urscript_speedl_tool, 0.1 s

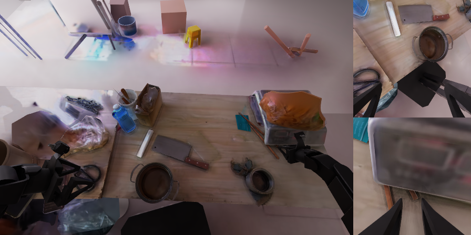R 534 707 210, -12 80 59, 98 0 20, 27. L -290 484 53, 50 84 19, 77 -34 -53, 92. Base. Camera 745, 0 88 47, 100 -1 0

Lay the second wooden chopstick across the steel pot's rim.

speedl(in_tool([-0.001, 0.001, 0.025, 0.00, 0.00, 0.00]), a=5) # right
rq_move(187) # right
speedl(in_tool([0.000, 0.000, 0.000, 0.00, 0.00, 0.00]), a=5) # left
rq_move(22) # left
set_base([0.000, 0.000, 0.00])
